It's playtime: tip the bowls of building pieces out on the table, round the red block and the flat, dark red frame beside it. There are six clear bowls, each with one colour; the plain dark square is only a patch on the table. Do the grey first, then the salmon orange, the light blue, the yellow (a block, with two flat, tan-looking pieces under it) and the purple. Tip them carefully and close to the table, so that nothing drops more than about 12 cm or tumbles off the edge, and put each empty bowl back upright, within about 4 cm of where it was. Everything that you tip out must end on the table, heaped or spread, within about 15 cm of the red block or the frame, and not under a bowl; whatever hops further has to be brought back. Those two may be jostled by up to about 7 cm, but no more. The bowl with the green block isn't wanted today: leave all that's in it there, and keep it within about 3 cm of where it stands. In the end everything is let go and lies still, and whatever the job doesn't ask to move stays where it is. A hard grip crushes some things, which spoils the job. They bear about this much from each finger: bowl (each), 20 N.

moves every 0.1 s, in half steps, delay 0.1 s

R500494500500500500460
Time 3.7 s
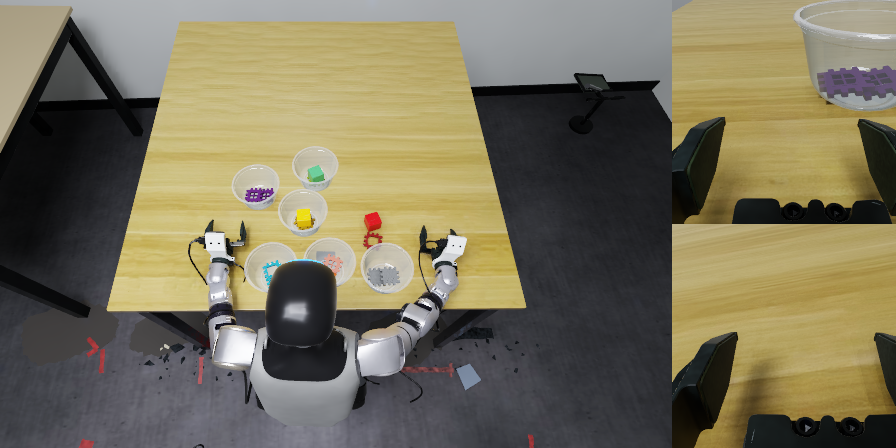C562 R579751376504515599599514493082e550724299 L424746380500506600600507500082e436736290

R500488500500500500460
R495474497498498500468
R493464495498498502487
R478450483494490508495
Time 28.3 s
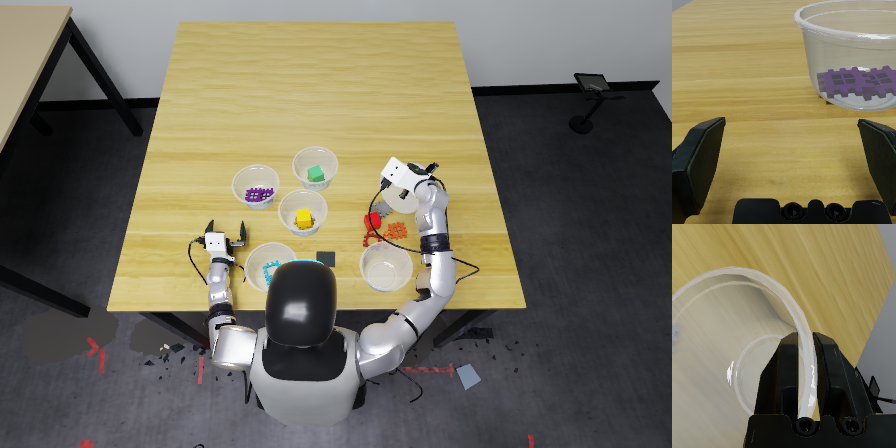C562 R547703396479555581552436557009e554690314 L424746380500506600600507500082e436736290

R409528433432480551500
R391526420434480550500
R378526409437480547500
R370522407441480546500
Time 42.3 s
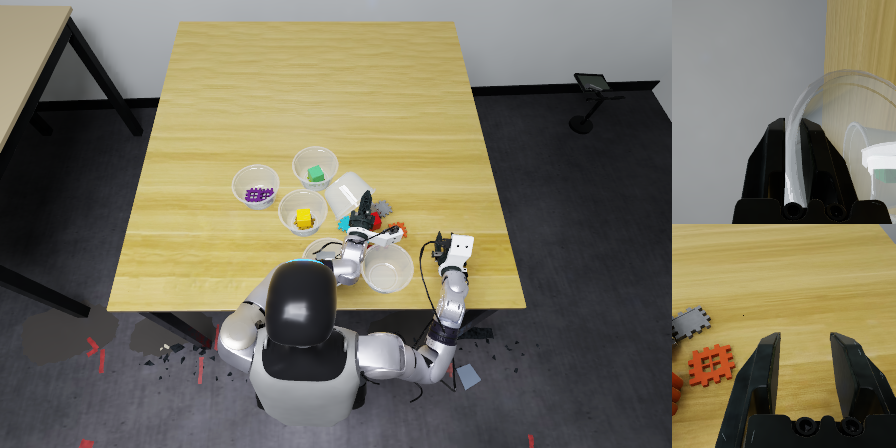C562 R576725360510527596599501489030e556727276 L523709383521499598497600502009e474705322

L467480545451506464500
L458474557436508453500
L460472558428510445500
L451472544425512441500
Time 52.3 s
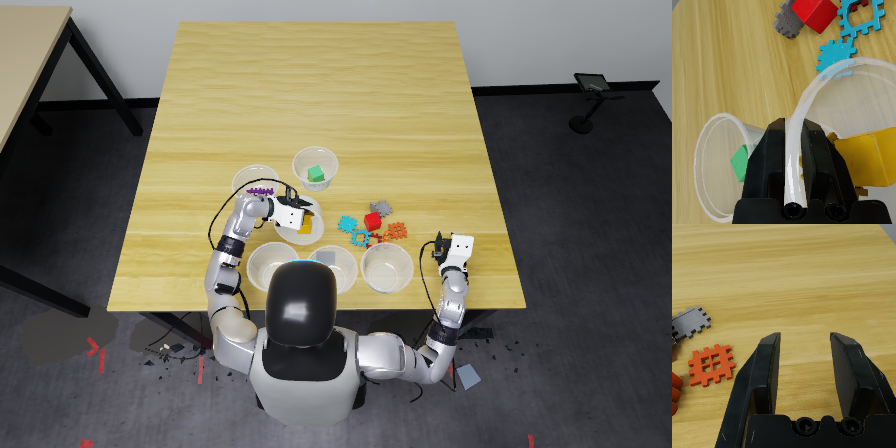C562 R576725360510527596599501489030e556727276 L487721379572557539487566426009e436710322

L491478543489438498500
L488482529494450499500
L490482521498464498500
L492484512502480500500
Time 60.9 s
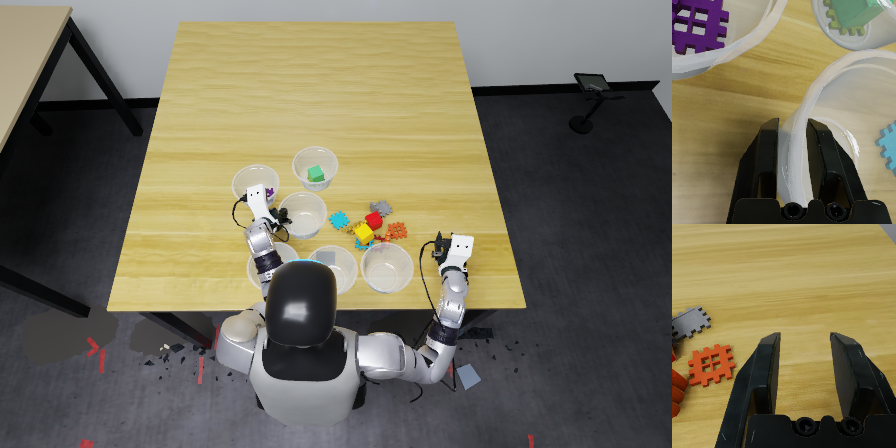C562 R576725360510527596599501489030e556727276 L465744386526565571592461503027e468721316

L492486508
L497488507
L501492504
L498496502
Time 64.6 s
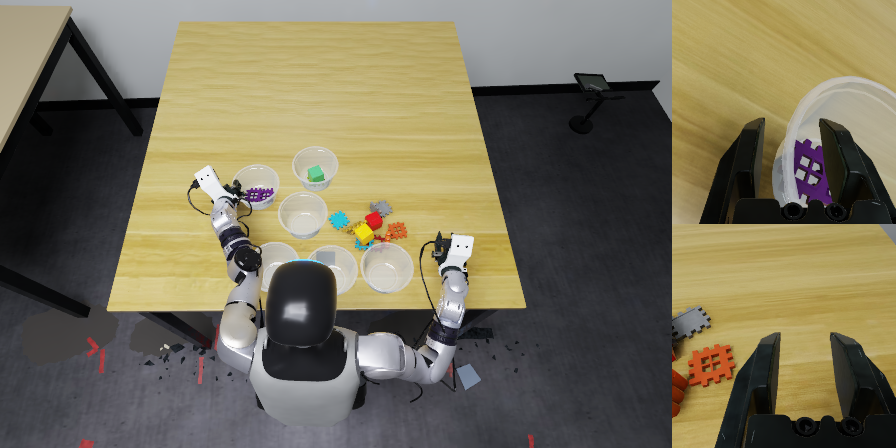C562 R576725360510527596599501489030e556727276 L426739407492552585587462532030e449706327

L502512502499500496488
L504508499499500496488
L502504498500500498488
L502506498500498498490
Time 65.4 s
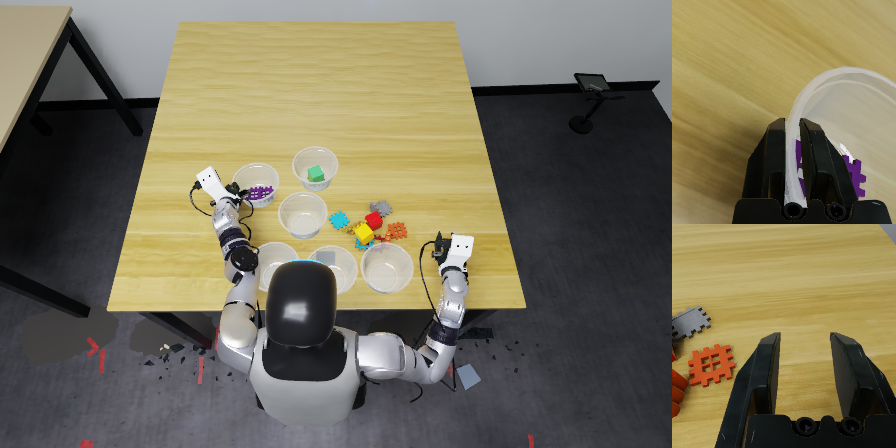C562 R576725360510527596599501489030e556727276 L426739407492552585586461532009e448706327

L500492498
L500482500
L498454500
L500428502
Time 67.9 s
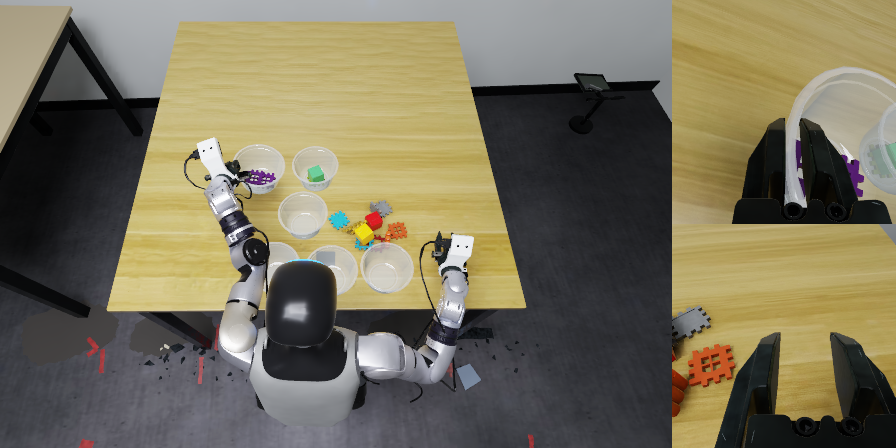C562 R576725360510527596599501489030e556727276 L438708407503551586598481507009e456695329

L618440497512556553500
L633450500518556549500
L632452502524552550500
L641458507527552545500
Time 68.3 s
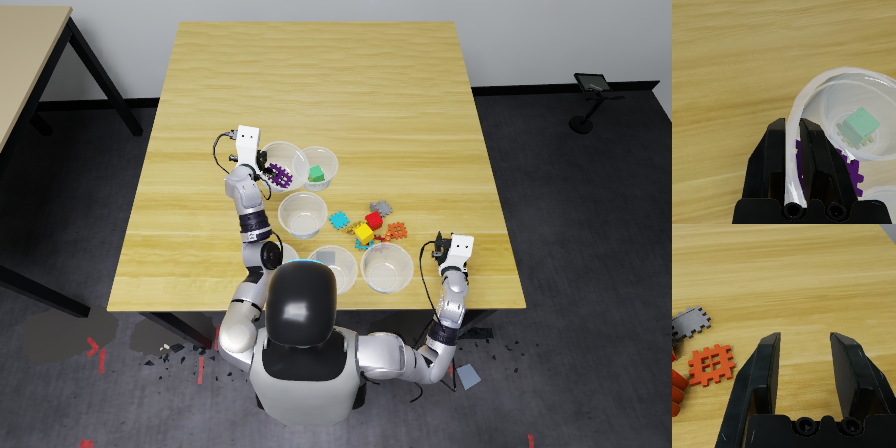C562 R576725360510527596599501489030e556727276 L461698407519546587595511473009e462694329

L643462508531550544500
L647476507533550537500
L651486506535550535500
L651496498540550530500
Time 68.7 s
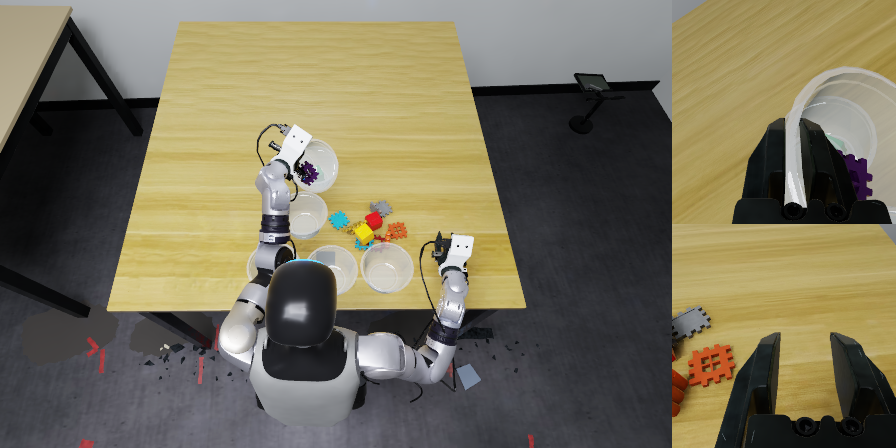C562 R576725360510527596599501489030e556727276 L487694408536537586576542450009e468695327

L654506489544550531500
L633512473552544529500
L611520464558536530500
L581516461564526526500
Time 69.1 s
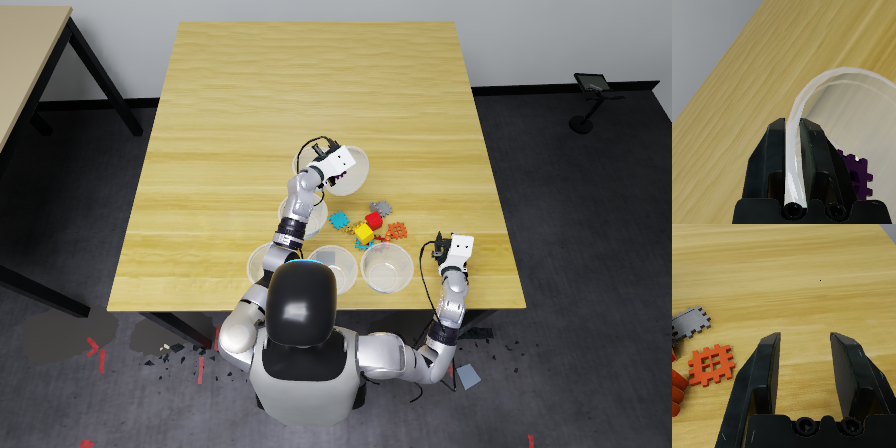C562 R576725360510527596599501489030e556727276 L512699404554523581550569447009e472699325

L557508464565518524500
L540512462558512520500
L534518459554506518500
L525520457549502515500
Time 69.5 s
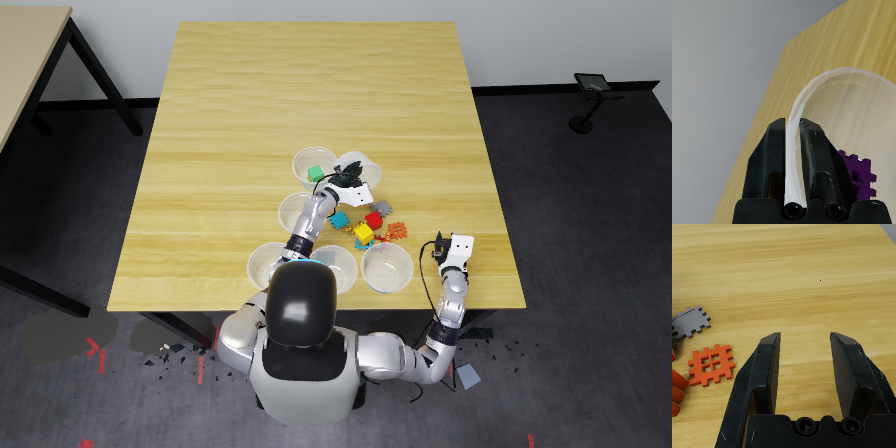C562 R576725360510527596599501489030e556727276 L521704398559505581533590470009e472711321

L521522458546502512500e486550476
L516516461542500511500e483540481
L516516463539502509500
L511500475534500506500
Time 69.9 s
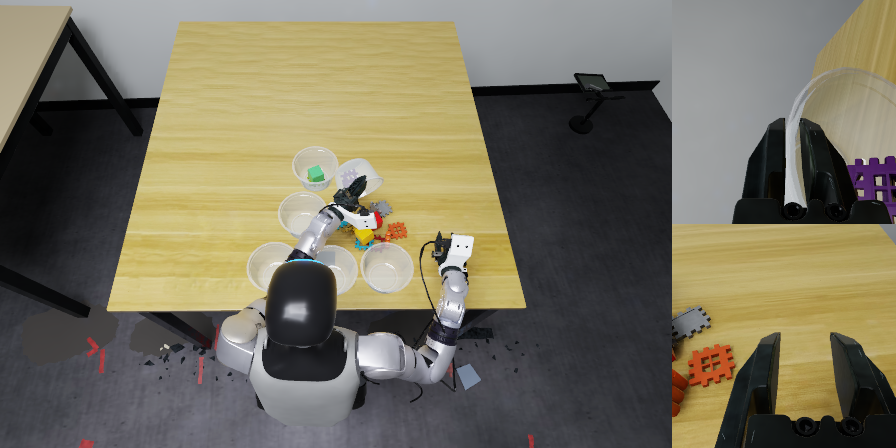C562 R576725360510527596599501489030e556727276 L525710391561490579523597494009e471718317

L505488487532500507500
L498486498522498505500
L495486503515498503500
L493488504508498498500
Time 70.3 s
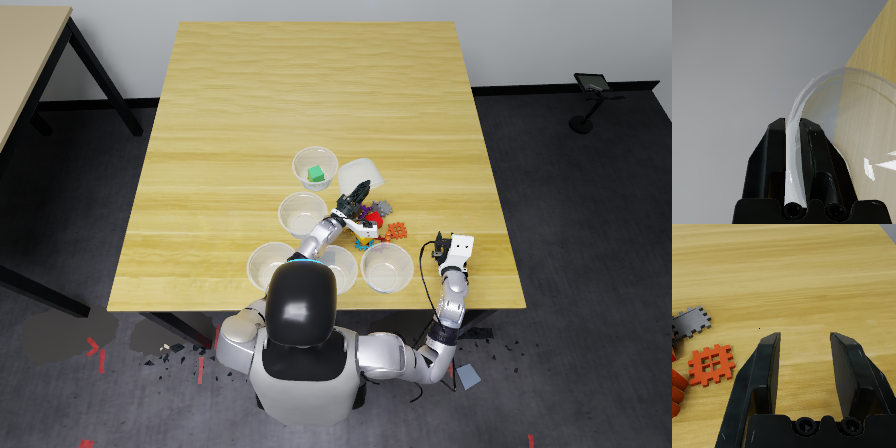C562 R576725360510527596599501489030e556727276 L526708389562482576517598510009e470719317

L491494504
L491496504501496496500
L491496506499496494500
L491496506499496494500
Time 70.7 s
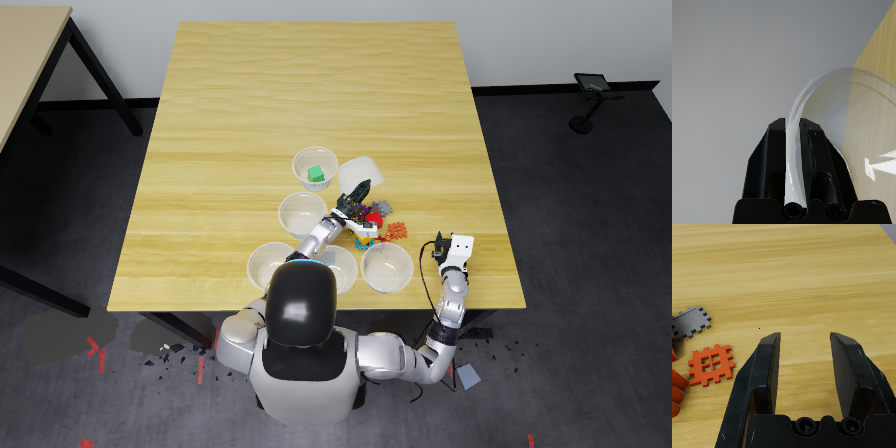C562 R576725360510527596599501489030e556727276 L526708389563480575516598512009e469719317

L493496504499498494500
L493496504
L495496503
L497498503
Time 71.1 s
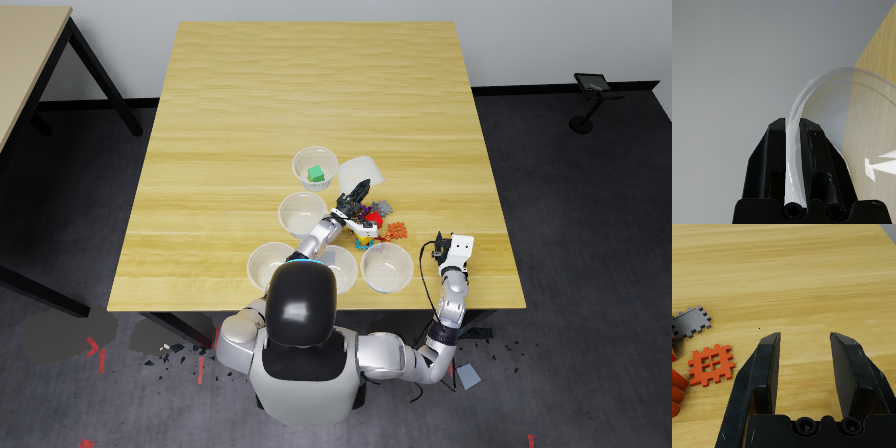C562 R576725360510527596599501489030e556727276 L525708389562480576518598512009e469719317

hold
hold
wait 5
L497488507491500496500
L495476513482500494500
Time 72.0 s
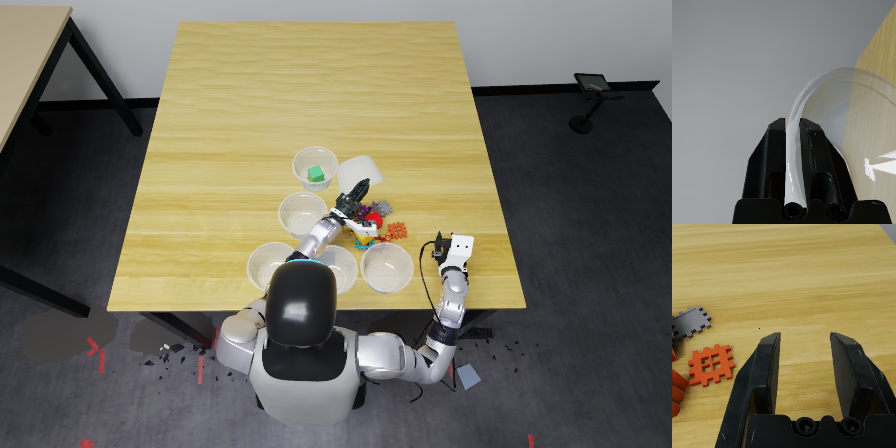C562 R576725360510527596599501489030e556727276 L525708390561480576518598511009e470718318

L486454528461500484500
L476440540445498476500
L463442554429498469500
L456454559420496465500
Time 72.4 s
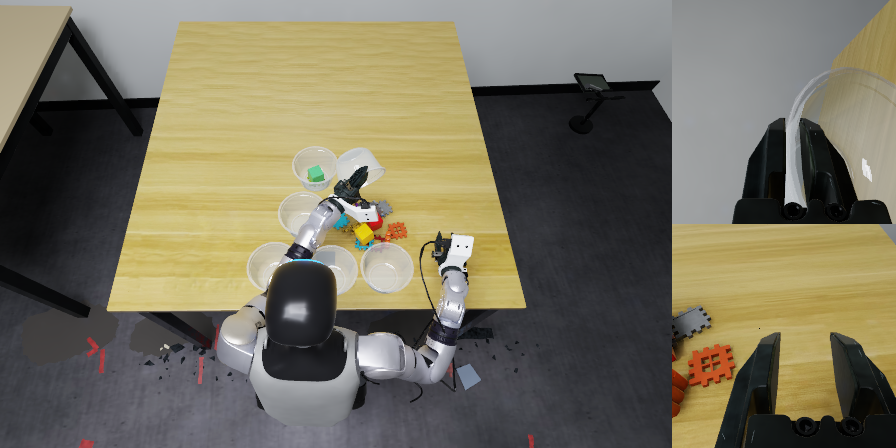C562 R576725360510527596599501489030e556727276 L522696396560494580529594485009e471710321

L444482558415490462500
L430504553413484461500
L402514545419474461500
L381510536427466461500
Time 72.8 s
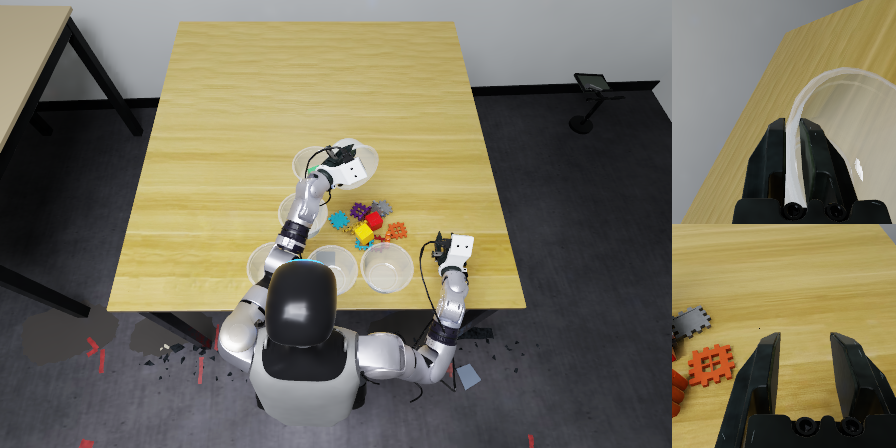C562 R576725360510527596599501489030e556727276 L510691406553520582552569450009e470697326

L363508519442456462500
L353500505453452466500
L345498495464450467500
L340502490468448468500
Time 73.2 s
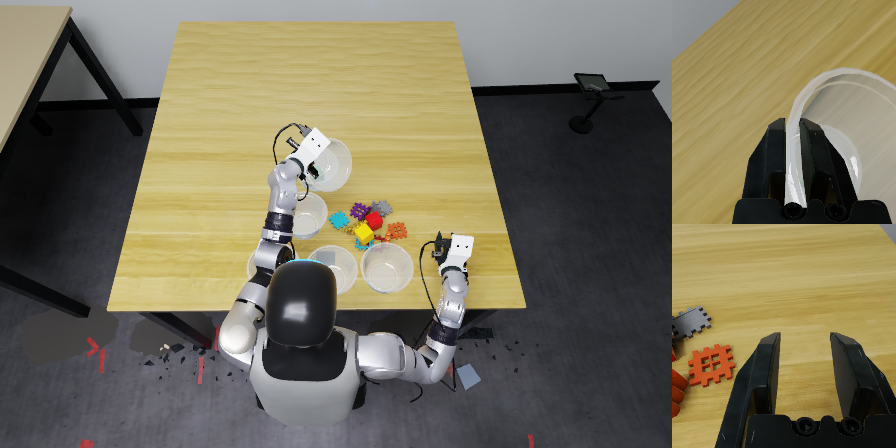C562 R576725360510527596599501489030e556727276 L485692409537537586578538450009e465693328

L342522489469448464500
L346534490471450462500
L349546496474450457500
L352552501475450454500
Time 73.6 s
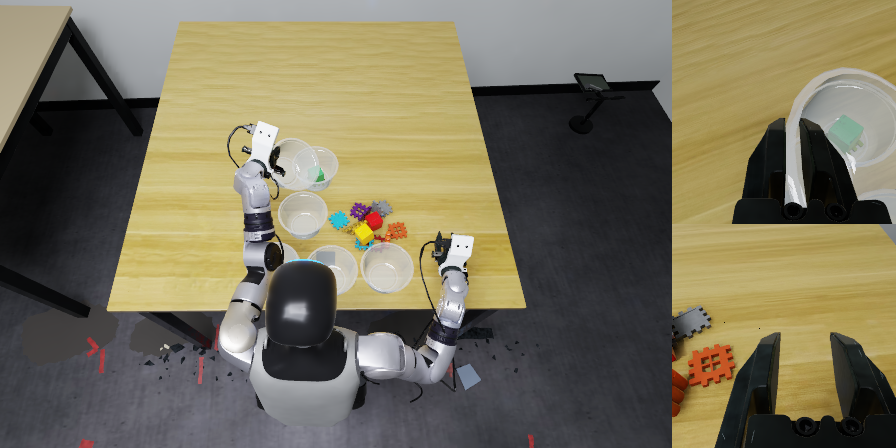C562 R576725360510527596599501489030e556727276 L457697408518546587596510474009e458694329

L363562503480446449500
L377570502483444444500
L407592497490444447500
L427616494495444450500
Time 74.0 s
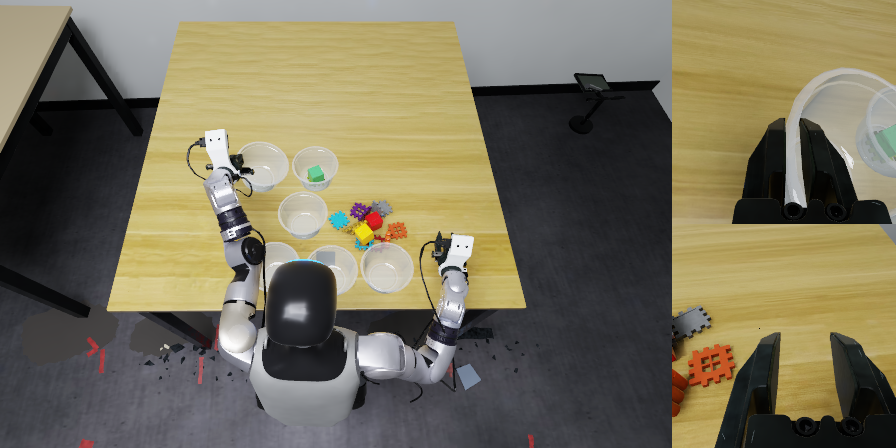C562 R576725360510527596599501489030e556727276 L432710407502553585597478511009e451695329

L454626496500456465500
L463620498505466476500
L480594503506482488500
L493568506507492496500
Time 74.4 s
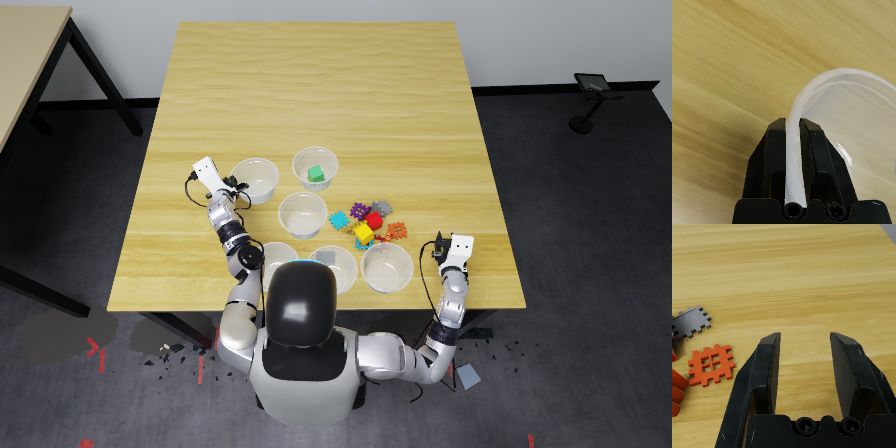C562 R576725360510527596599501489030e556727276 L426734406492555583586462533009e450704328

L499538506
L497522505
L498510502
L500508500
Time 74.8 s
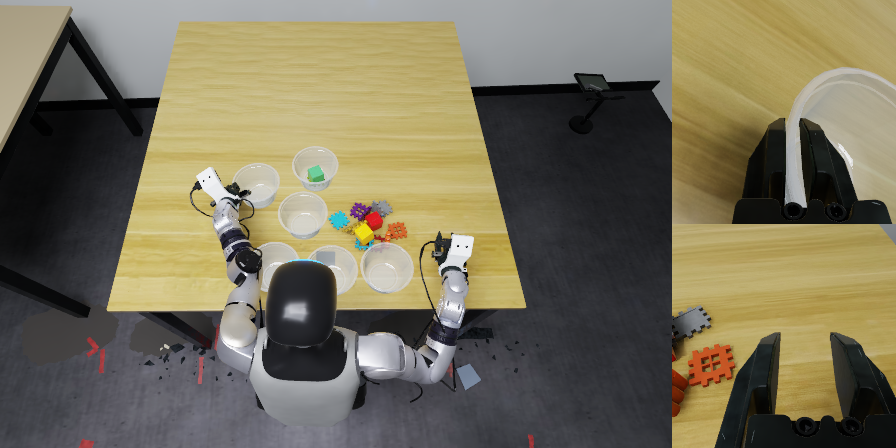C562 R576725360510527596599501489030e556727276 L427739407492552585586460532009e449707326

L500506498
L500506498
L500506498
L500506498
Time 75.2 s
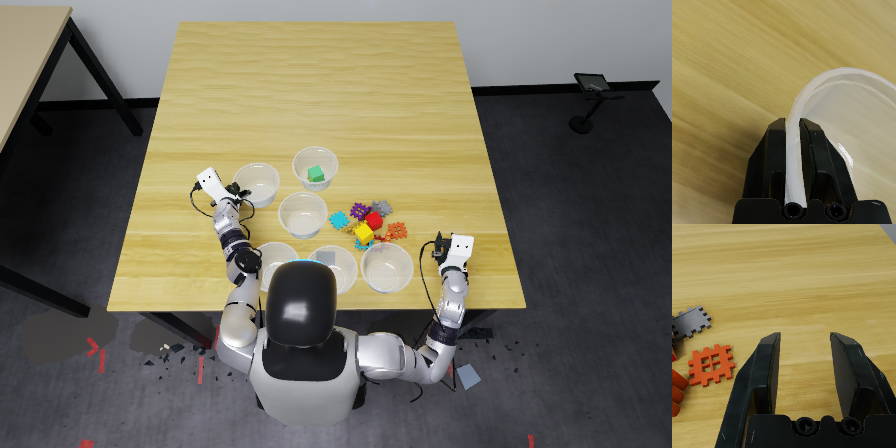C562 R576725360510527596599501489030e556727276 L427739407492551585586460532009e449707326

L499506496
L499506496
L497506497
L500504498
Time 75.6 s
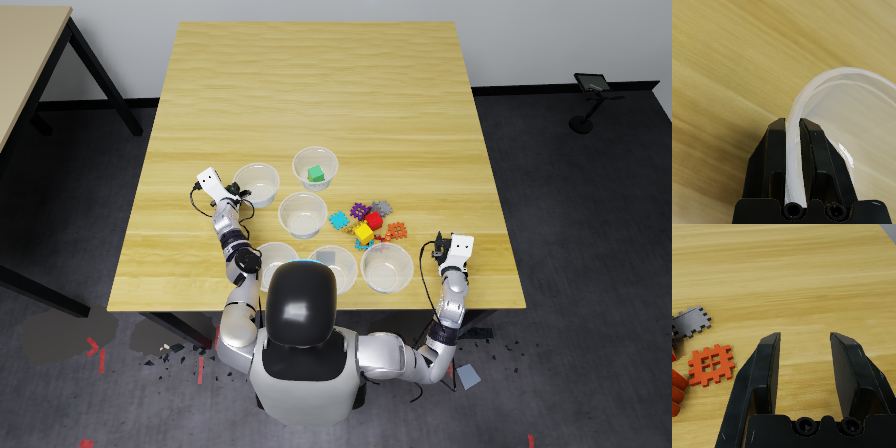C562 R576725360510527596599501489030e556727276 L427739407492551586586461532009e449708326

L500504498
L500504498
L500504498
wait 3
L500502500498500500521
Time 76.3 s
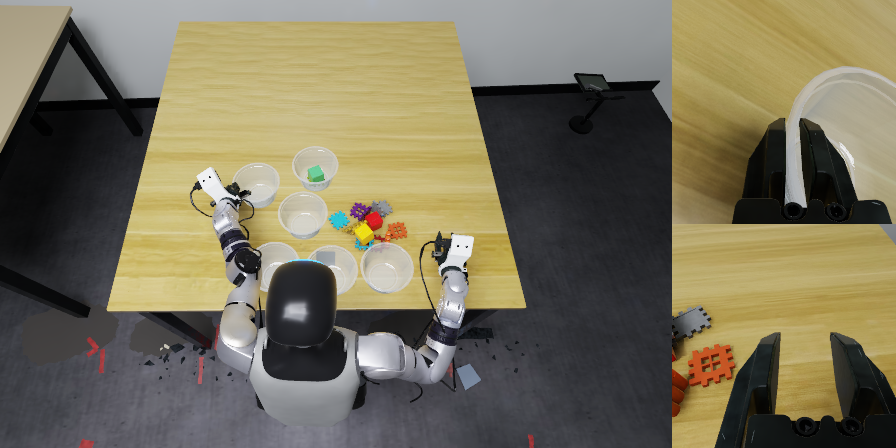C562 R576725360510527596599501489030e556727276 L427739407492551585586461532009e448708326

L500502500498500500521
L501492504504502499513
L495480507506500501500
L495482507506500501500
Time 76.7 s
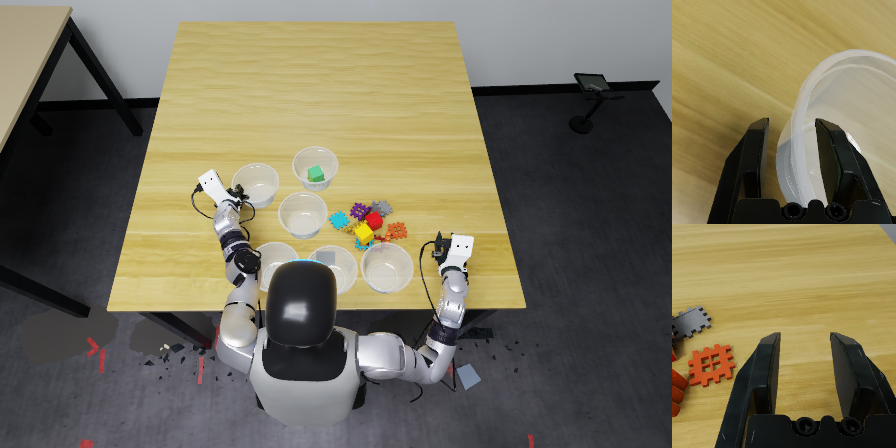C562 R576725360510527596599501489030e556727276 L427742406492554584586462533028e448708326

L499488506
L501492504
L503488497500500500507
L503482493500500500507
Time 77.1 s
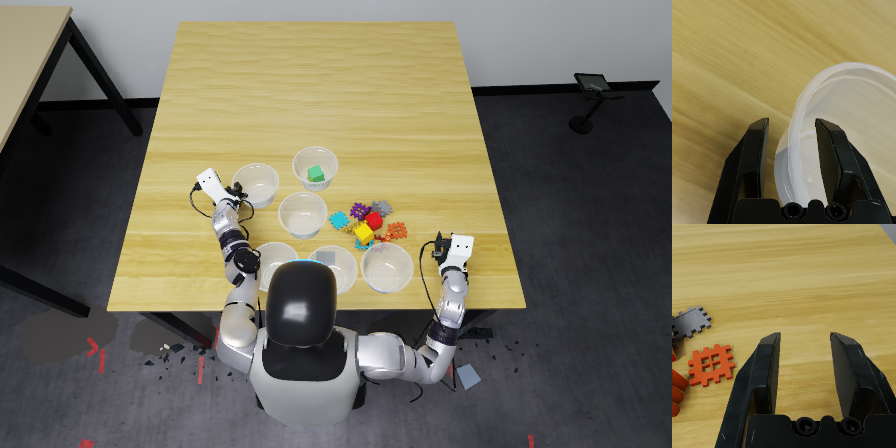C562 R576725360510527596599501489030e556727276 L427740406492553585586461532031e449708326

L497456478
L492434467501500504500
L472426467505504511500
L451428476509506521500
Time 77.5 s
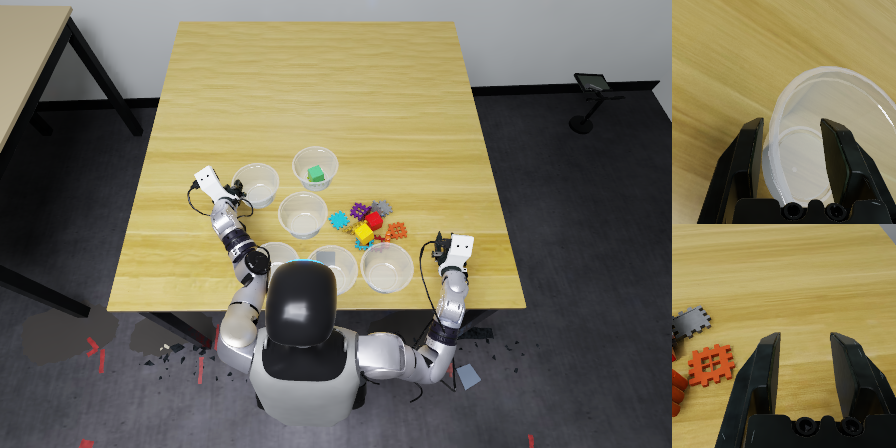C562 R576725360510527596599501489030e556727276 L426731402493551586587461530035e453708326

L458450487507508521500
L470470493504508518500
L485488497502504510500
L494498499
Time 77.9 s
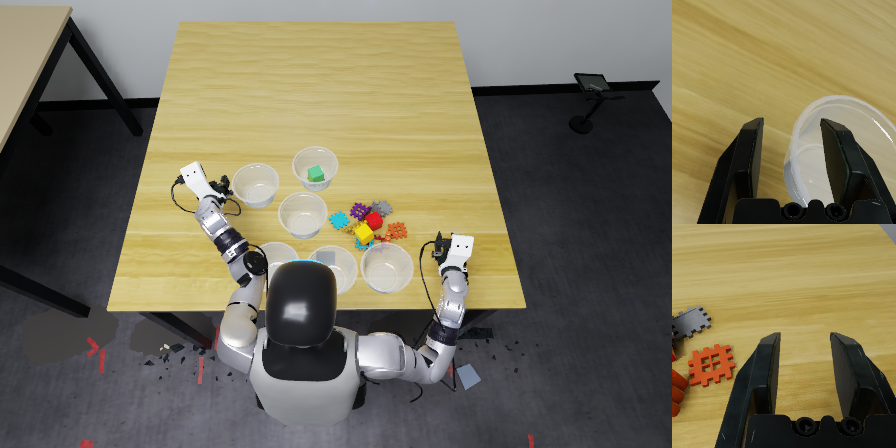C562 R576725360510527596599501489030e556727276 L419723401491546588591468525035e451708326

L500504500
L500506498
L500506498
L500504500
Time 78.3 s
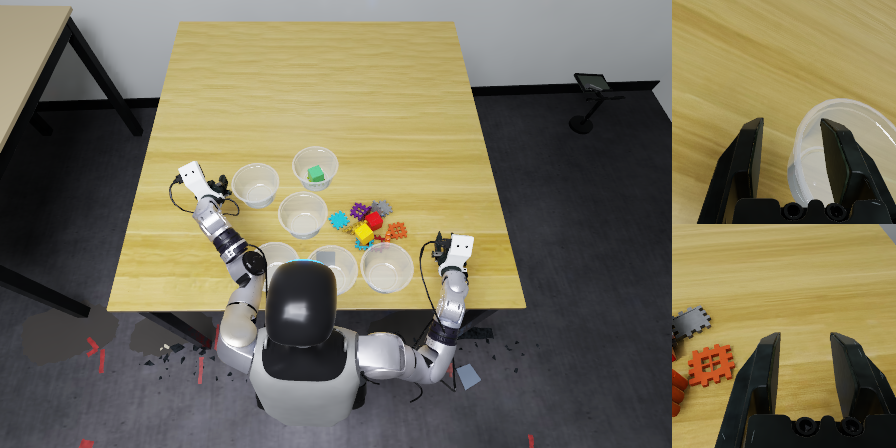C562 R576725360510527596599501489030e556727276 L419723401491546588592469525035e451708326

L500502500
hold
hold
hold
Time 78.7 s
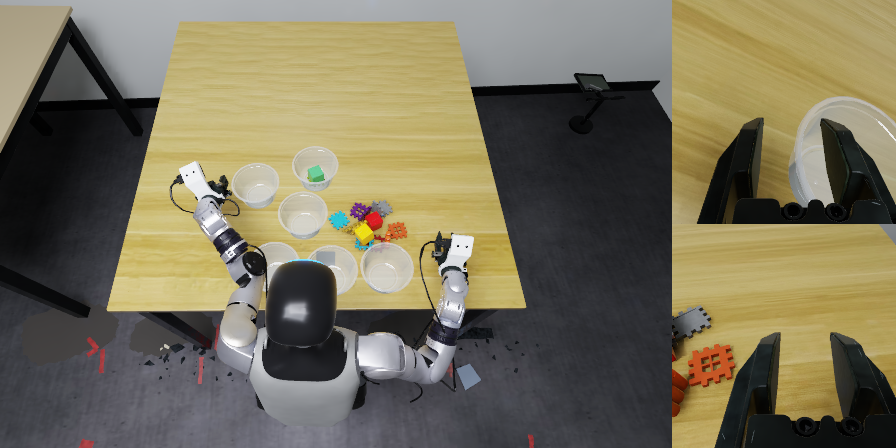C562 R576725360510527596599501489030e556727276 L420723401491546588592469525035e451708326

hold
hold
hold
hold
